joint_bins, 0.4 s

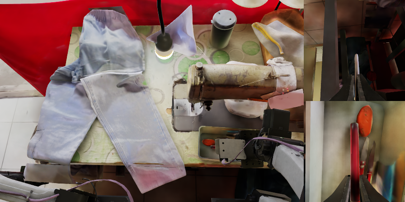R joints -9 73 18 -22 -20 -102, 188 -194 46, 26 30 -92, 96 4 28, 9. L joints 77 171 102 -61 12 -5, 95 479 -161, 6 -65 -76, 99 -4 11, 3. Camera -2 3 859, 39 7 -92, 3 -100 -6

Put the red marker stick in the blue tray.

128 130 126 133 128 128 0 119 133 136 125 127 115 0
